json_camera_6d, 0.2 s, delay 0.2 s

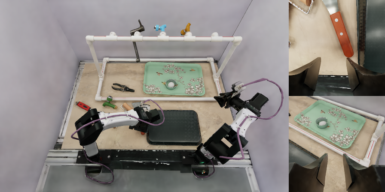R 425 -1 904, -47 -59 66, 87 -43 24, 34. L -40 196 976, -10 17 98, 97 25 6, 57. Camera 998, -2 -51 -86
{"right": {"position": [0.425, -0.001, 0.904], "rotation": [-0.144, -0.683, -0.716, 0.870, -0.432, 0.237], "gripper": 0.034}, "left": {"position": [-0.040, 0.196, 0.976], "rotation": [0.238, -0.952, 0.195, 0.966, 0.253, 0.057], "gripper": 0.057}}

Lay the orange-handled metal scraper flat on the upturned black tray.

{"right": {"position": [0.425, -0.001, 0.904], "rotation": [-0.143, -0.685, -0.714, 0.871, -0.430, 0.238], "gripper": 0.034}, "left": {"position": [-0.026, 0.162, 0.986], "rotation": [-0.043, -0.985, 0.164, 0.997, -0.032, 0.069], "gripper": 0.058}}
